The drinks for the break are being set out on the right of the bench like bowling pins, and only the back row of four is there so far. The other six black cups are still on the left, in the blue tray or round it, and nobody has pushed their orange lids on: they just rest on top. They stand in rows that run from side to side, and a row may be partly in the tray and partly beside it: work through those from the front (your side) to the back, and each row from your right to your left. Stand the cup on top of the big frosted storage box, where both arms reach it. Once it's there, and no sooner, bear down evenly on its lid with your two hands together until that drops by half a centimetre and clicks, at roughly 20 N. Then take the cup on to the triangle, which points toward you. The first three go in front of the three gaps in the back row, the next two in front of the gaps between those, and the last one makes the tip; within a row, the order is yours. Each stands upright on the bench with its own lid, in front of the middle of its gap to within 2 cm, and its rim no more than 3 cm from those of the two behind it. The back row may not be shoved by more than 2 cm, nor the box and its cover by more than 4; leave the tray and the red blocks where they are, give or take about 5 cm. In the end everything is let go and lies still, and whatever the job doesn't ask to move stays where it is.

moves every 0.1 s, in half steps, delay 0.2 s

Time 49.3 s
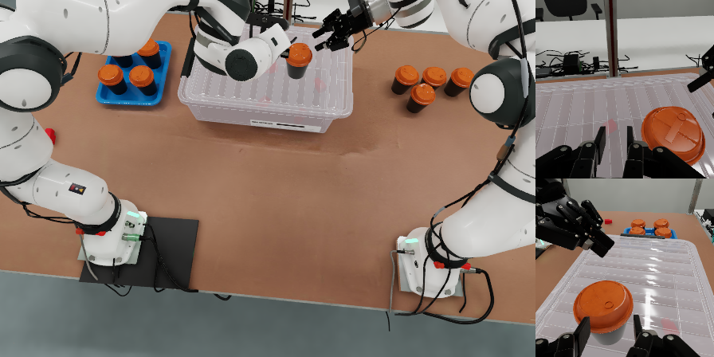C568 R544688443417556493492500600059e625608338 L505684437521560578597498476033e396596341

R539528481501500498510 L263468474508452502537
R538532486 L265470475506452502525
R535528490 L267470475506452502512
R530520492 L271470477506452502500
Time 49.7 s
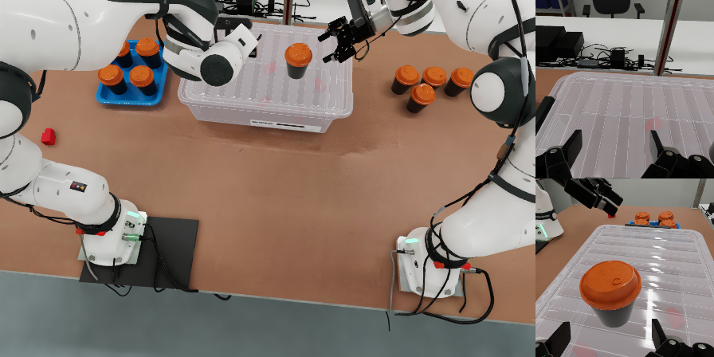C568 R548695440418557492490500600089e625608339 L476685437503560580600499497083e390590325

R523502492 L273472475506452502500
R517488493 L276474474506452500500
R513478491 L280484473506454500500
R513474491 L287494471506454500500
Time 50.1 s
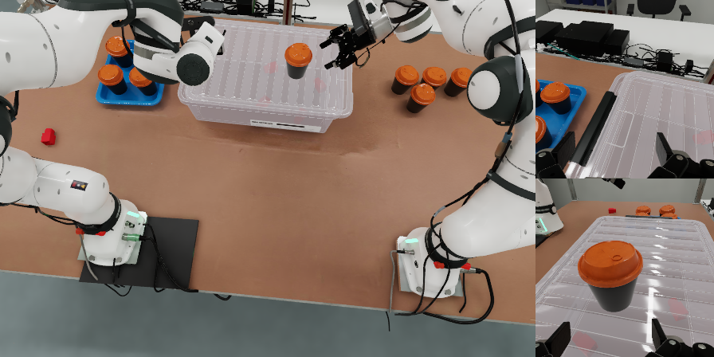C568 R550702440418557491490501599089e626610341 L446685437484560579598501519089e385589312

R513474491 L298516470506458500500
R513474491 L311534470506462500500
R511474491 L334558475506470500500
R510476488 L352576478506476500500
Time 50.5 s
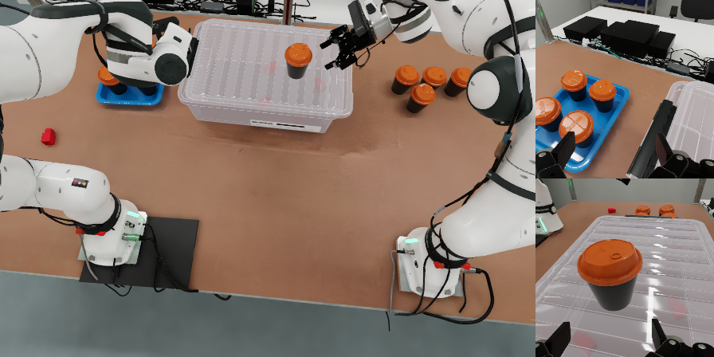C568 R551702441418557492490501600089e626610341 L418689436468559574592501539089e383589305

R505482485 L384596482506484500500
R503490484 L410616487502490499500
R500498487 L438632492
R498502493 L456640495499498498500
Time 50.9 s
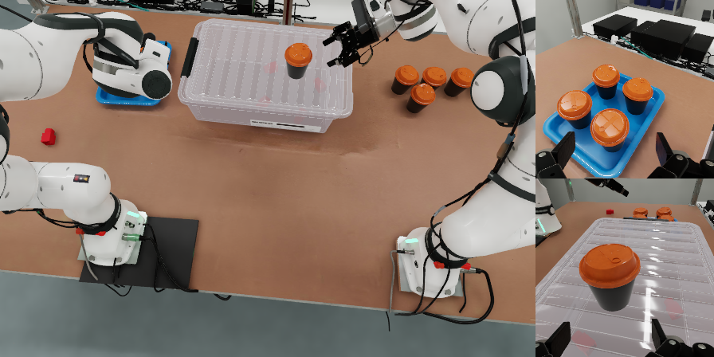C568 R552699441418557493491499600089e626608339 L398702433459557571587500550089e383589308

R498504499 L471640500498502499500
R499504502 L482638503500504500500
R499502504 L489620507500504500500
R499502504 L493604510500504500500
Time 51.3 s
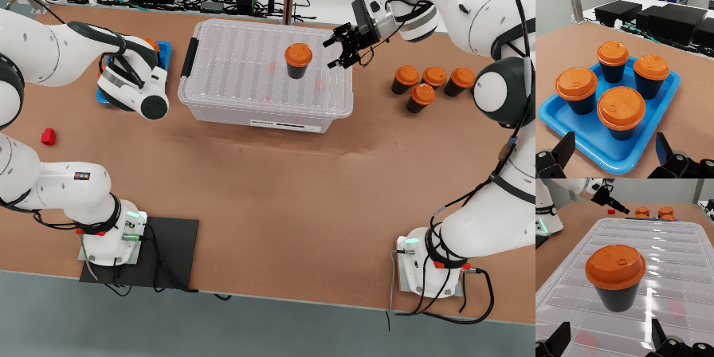C568 R552698439418557493491500600089e626607338 L392724431460557572587500549089e383590327

R499502504 L494572513
R499502504 L490544514
R499502504 L488514513
R499502504 L484492512
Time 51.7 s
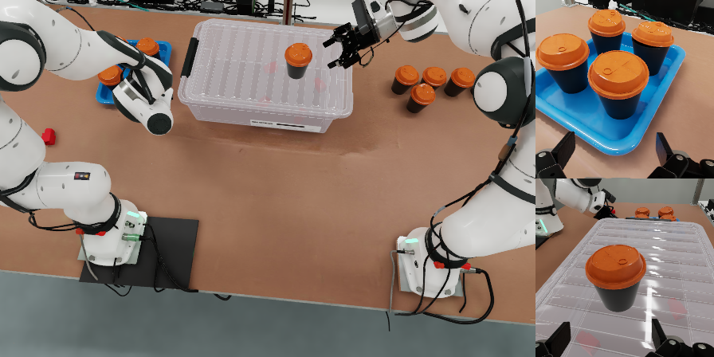C568 R552698439418557493491500600089e626607338 L392742431463559572589500546089e382596346

R498502506 L480478511
R498502506 L479474508506498502500
R498502506 L479474508505498504500
R498502506 L480476504
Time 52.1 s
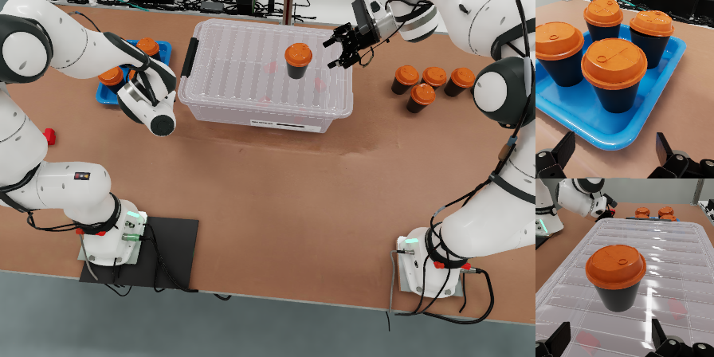C568 R552698439418557493491500600089e626607338 L393745432463559572589500546089e382598351

R498502506 L487478502
R498502506 L496480499
R499502504 L499484496
L500490492
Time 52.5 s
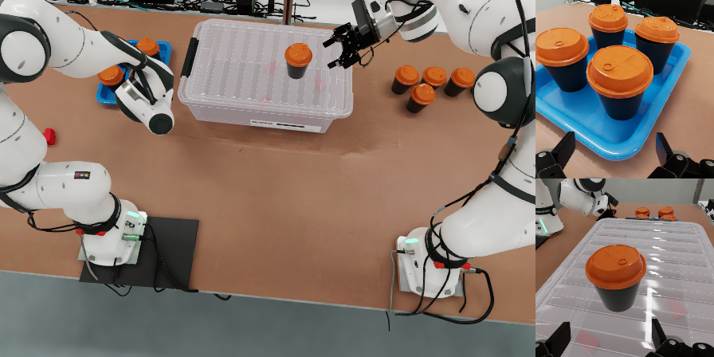C568 R552698439418557493491500600089e626607338 L391744433462558572588499547089e381598350

L497496491
L496500493
L497502495
hold
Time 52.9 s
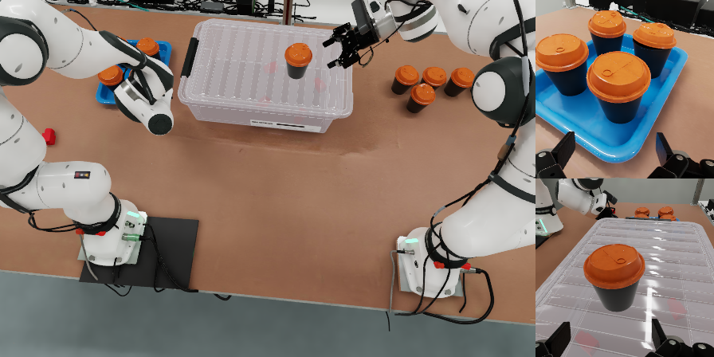C568 R552699439418557493491500600089e626607338 L391742433462557573589499547089e381597349

hold
hold
hold
R494500498 L498504508
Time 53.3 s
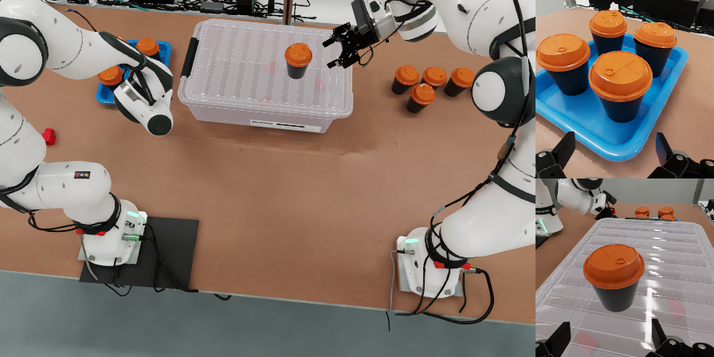C568 R552699439418557493491500600089e626608338 L391742432462557573589500546089e381597348

R488502498 L494504513
R473506498 L490508526
R459510496 L486512540
R449514497 L482516553
R444516500 L480524559
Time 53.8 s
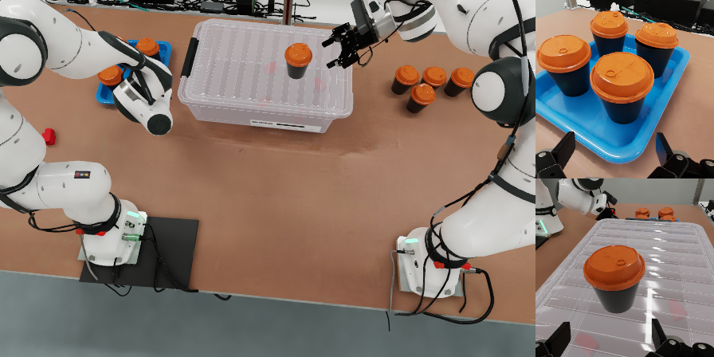C568 R551699439418557492491500600089e626608338 L389742433461557573588500547089e381597348

R445518502 L483534557
R449518503 L488542555495502496500
R461514505 L493546544494502494500e467534559
R470510508 L497544537494502494500e469532555
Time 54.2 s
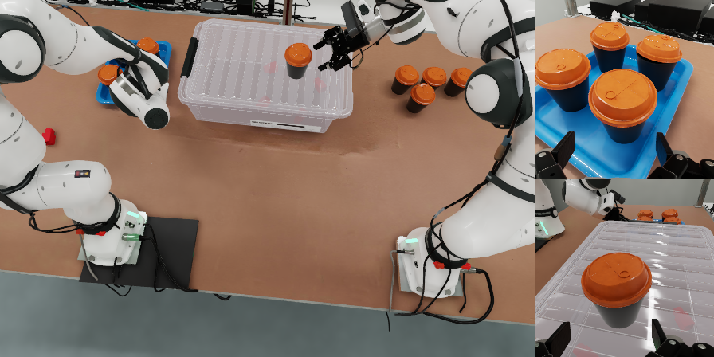C568 R544700437418556491489500599089e623609339 L386740440461555574588501547089e379597350

R483506509 L503540526494500494500
R489504509 L509534519495500496500
R491504508 L514530515495502496500
R492504506 L515526513
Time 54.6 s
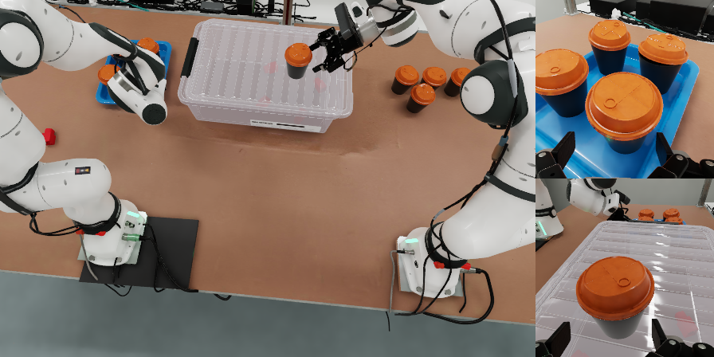C568 R540702437418556491489500599089e622610340 L383742443460556573588501547089e376599354

R493504504 L513526512
R495502503 L511526512e478520531
R489504501 L507528519e473522534
R484506499 L497526524
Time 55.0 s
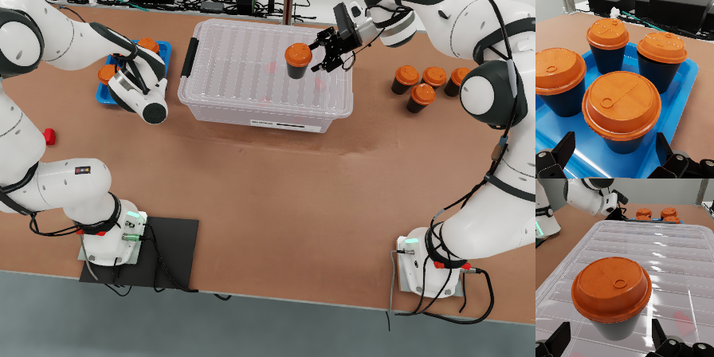C568 R539702438418557492491500600089e621610340 L384743444461556573588501547089e376600355

R473508498 L487520529
R468510496 L484516533
R467510498 L486512531
R467510498 L487510529
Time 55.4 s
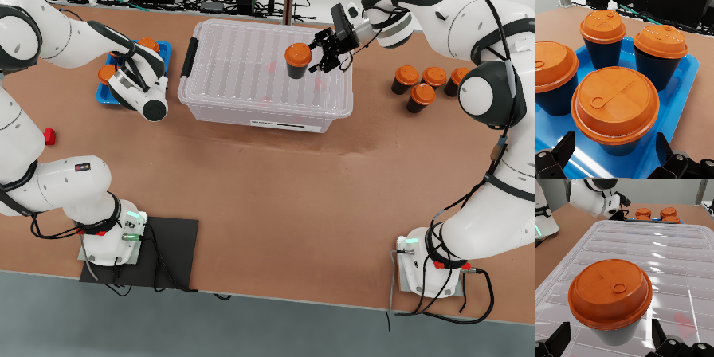C568 R536703438418557493491500600089e621610340 L384746447462558572589500546089e372602359

R479506500 L487508521e474516517
R487502500 L490506514e475512513
R496500501500500500492 L492504506502500501492
R499498502500500500492 L495502503502500501492
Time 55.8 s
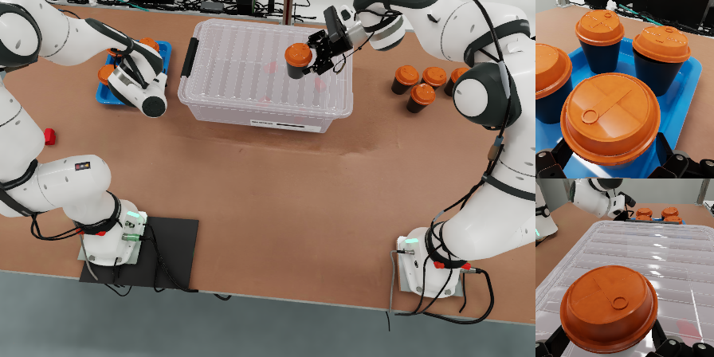C568 R532704437418557493491500600089e619611341 L382747451462558572589500546089e370605361

R499498502500500500488 L499500502502500501488
R499500502500500500495
R500500500500500500491 L501498502503500503491
R500502500500498500495 Le482506505
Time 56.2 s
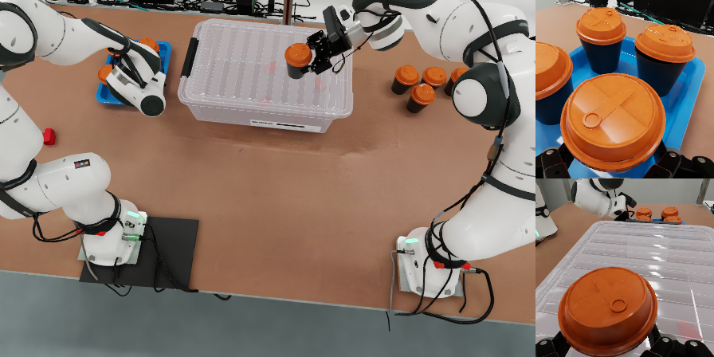C568 R531704437418557493491500600079e619612341 L381748452463559572589500547079e367605362

R500502500500498500477 L498502499502500501478e480506504
R501502498500498500481 L499504498500500500480
R501492498500498500460 L493490496498500499460
R501482498500498500460 L494476494498500501460
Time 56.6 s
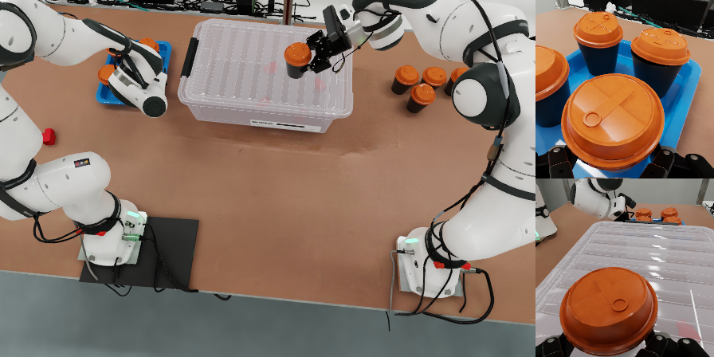C568 R531704438418557493491500600073e619612341 L382747452462557573589499546073e366606363

R501460498500498500460 L497448495498500499460
R501440496 L502422494e517450430
R502440492 L500416494e521446425
R506444487 L495418490
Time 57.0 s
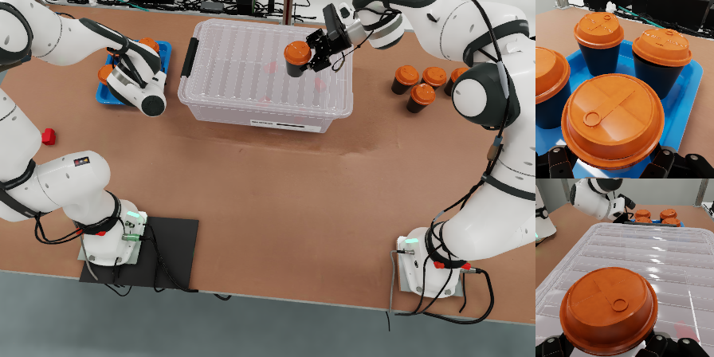C568 R531702439418557493492500600073e619612341 L382746453463558573589499546073e365606362

R512460483 L491440483
R515474479499496496490 L492462477
R515484479500496494490 L494476473
R517488480500496494490 L495482475
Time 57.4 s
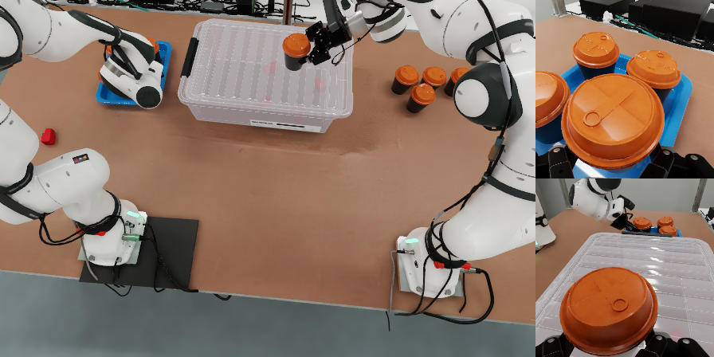C568 R529696440417555494492500600073e619611340 L382738455464557574589499545073e365602356

R516488482 L496482478
R513490485 L496480480
R510496486 L496478484
R505502491 L497480491
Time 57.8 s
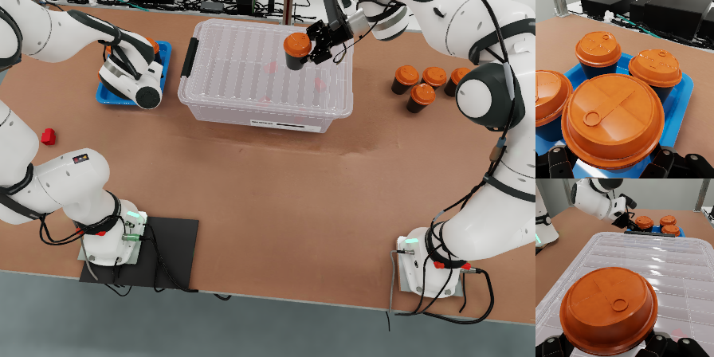C568 R530695439418557492491500600073e619610339 L382738453463558573589499545073e366601355

R502504494 L497484495
R498504499 L498492499
R498504501
R499502504 L501506502
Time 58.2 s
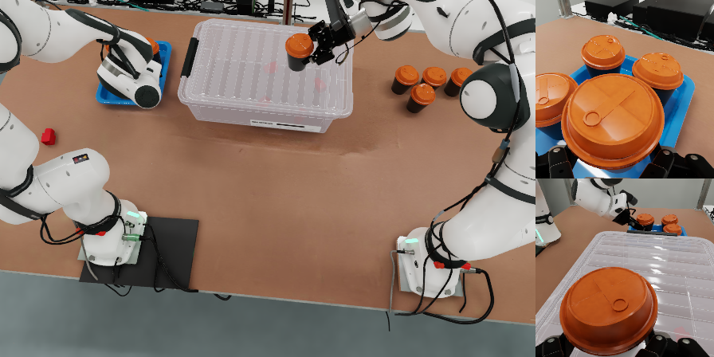C568 R531694437418557492490500600073e620608338 L381735452462558573589500546073e368599352

R498502506 L501508502
R498500506 L501508502
R498500506 L501508502
R498500506 L501508502
R498500506 L501508502
R498500506 L501508502
R498500506 L501508502
R499500504 L501508502
R497500503 L501506502
R497500503 L501504504
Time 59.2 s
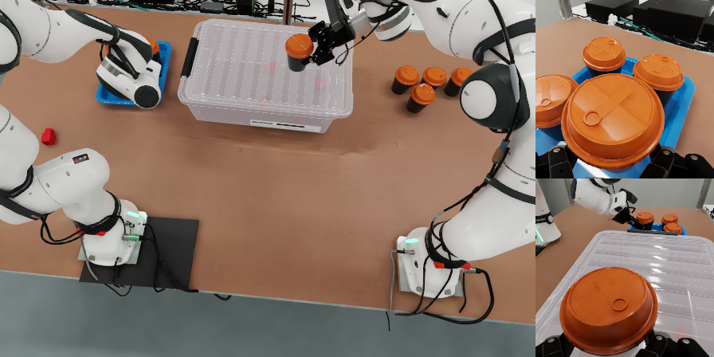C568 R532694437419558492491500600073e620608338 L381735451462557573589500546073e368598351

L501502504
L500500506
L502498507
L502498507
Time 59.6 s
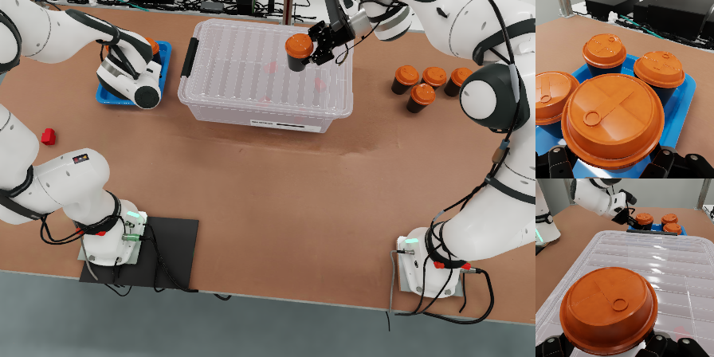C568 R531694437419558492491500600073e620608338 L381736451462558572589500547073e368598352

L503498505
hold
R513502500500502500490 L502484501
R527502500500506500490 L500470500
